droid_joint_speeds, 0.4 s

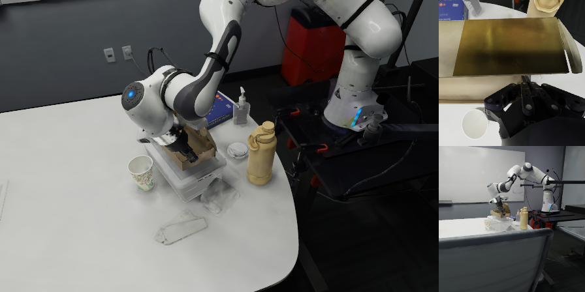R joints -22 53 37 -88 -36 102 8, 575 47 194, -42 -15 -90, -31 95 -1, 4. Camera 704 735 935, -21 -68 -70, -95 30 0

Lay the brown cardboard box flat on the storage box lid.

[-0.02, 0.02, 0.03, 0.00, -0.03, -0.02, 0.01, 1.00]
